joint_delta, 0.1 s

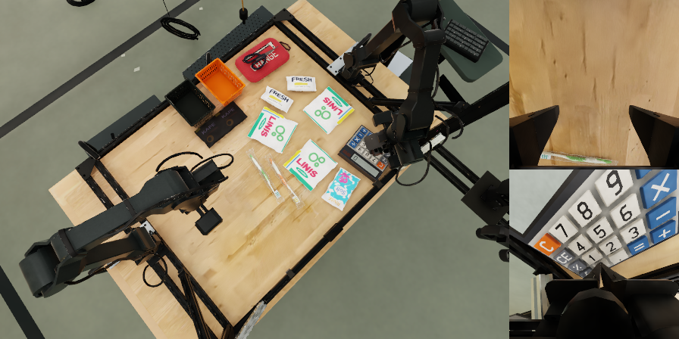R joints 59 104 59 -46 -14 89, -279 -343 28, -11 -20 -97, 87 -50 0, 0. L joints -6 75 58 -73 0 -6, -23 262 143, 0 0 -100, 100 -1 0, 77. Camera -198 199 888, 18 -17 -97, -67 -74 0

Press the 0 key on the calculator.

R500486511473505498500 L500500500500500500501
